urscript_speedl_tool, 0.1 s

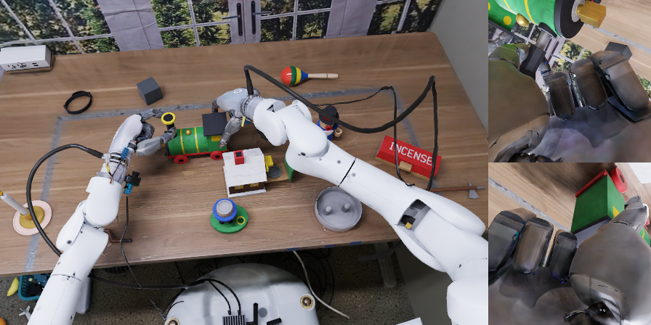R -54 786 559, -17 99 -3, 19 0 -98, 90, tips -60 -118 225, -56 -226 226, -17 -148 123, 4 -150 118, 19 -160 112. L -181 750 547, 76 48 43, -49 -2 87, 13, tips -64 149 220, -66 173 222, -34 144 125, -13 145 122, 3 153 113. Camera 879, 0 86 50, 100 0 0

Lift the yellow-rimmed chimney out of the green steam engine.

speedl(in_tool([0.000, 0.000, 0.000, 0.00, 0.00, 0.00]), a=5) # right
rq_move(8) # right
set_thumb([0.000, 0.000, 0.000]) # right
set_index([0.000, 0.000, 0.000]) # right
set_middle([0.000, 0.000, 0.000]) # right
set_ring([0.000, 0.000, 0.000]) # right
set_little([0.000, 0.000, 0.000]) # right
speedl(in_tool([0.000, 0.003, 0.003, 0.00, 0.00, 0.00]), a=5) # left
rq_move(255) # left
set_thumb([0.000, 0.000, 0.000]) # left
set_index([0.000, 0.000, 0.000]) # left
set_middle([0.000, 0.000, 0.000]) # left
set_ring([0.000, 0.000, 0.000]) # left
set_little([0.000, 0.000, 0.000]) # left
